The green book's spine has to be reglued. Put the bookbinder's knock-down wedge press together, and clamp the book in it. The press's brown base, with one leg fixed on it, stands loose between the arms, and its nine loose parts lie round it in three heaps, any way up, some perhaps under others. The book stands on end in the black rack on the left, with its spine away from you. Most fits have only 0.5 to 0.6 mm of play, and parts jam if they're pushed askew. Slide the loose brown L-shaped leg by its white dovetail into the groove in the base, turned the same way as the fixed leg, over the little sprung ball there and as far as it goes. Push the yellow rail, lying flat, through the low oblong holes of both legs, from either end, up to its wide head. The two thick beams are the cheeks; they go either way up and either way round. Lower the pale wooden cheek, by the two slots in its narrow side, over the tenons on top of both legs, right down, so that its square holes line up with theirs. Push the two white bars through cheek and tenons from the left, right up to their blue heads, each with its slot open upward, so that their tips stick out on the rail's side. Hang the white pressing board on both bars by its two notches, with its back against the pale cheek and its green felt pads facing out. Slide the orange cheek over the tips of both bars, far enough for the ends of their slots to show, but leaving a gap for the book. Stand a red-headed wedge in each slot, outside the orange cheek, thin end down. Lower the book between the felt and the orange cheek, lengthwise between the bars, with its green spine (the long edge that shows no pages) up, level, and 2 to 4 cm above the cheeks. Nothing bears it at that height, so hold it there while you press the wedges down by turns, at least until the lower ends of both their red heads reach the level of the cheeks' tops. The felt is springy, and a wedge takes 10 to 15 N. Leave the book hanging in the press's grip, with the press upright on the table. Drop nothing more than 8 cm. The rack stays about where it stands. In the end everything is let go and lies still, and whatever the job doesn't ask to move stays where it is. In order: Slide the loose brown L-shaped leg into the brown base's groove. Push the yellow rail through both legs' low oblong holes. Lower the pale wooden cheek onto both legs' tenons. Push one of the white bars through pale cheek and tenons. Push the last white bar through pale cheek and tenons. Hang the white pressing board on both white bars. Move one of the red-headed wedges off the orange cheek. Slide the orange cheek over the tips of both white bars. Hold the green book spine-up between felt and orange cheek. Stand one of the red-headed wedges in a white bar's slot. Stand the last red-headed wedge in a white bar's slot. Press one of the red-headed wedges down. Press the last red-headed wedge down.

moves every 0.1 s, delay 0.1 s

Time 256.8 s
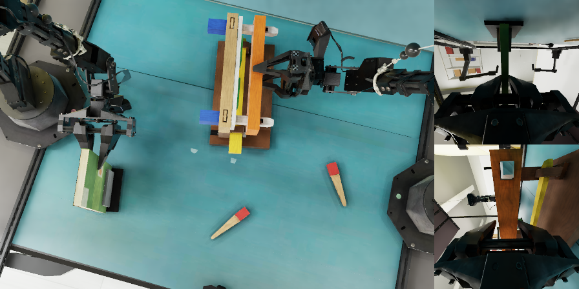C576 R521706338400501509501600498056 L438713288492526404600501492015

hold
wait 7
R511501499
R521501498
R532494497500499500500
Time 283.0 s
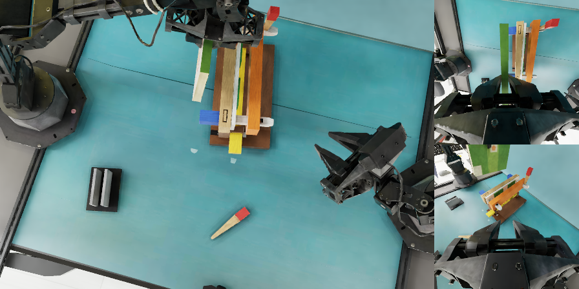C576 R551690298443549565575501566031 L497669337484598512598517490015

L541489497509498489490
L536490497508498490490
L524488499506498491490
L516493498503499493490
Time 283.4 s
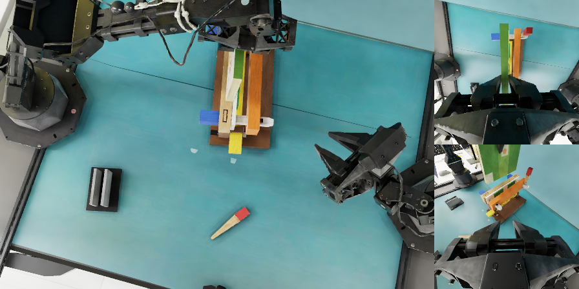C576 R551690298443549565575501566031 L512670336491597523599511494015

L513496498502499493490
L512497499502500493490
L511495498502500493490
L507495499502500494490
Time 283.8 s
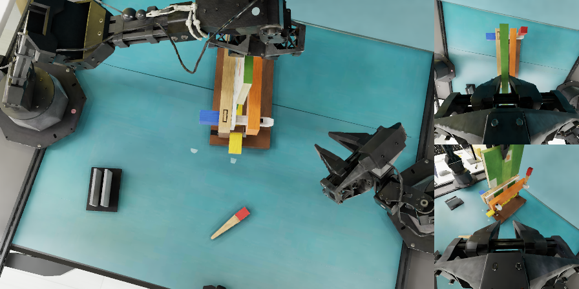C576 R551690298443549565575501566031 L515673335492597524599509495015

L504496500502500495490
L502496501502500495490
L501495500501500495490
L500493500501500495490
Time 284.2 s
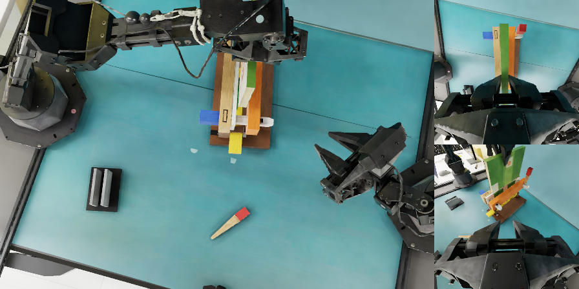C576 R551690298443549565575501566031 L517676335492597525599509495015

L500487500501500494490
L499484500501500494490
L499480500501500493490
L500479500501500493490
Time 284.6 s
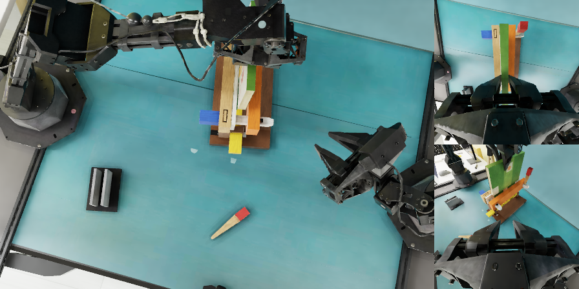C576 R551690298443549565575501566031 L517680335491596525599511495015

L500478500501500493490
L500479501501500493490
L500483500501500494490
L501488500501500496490
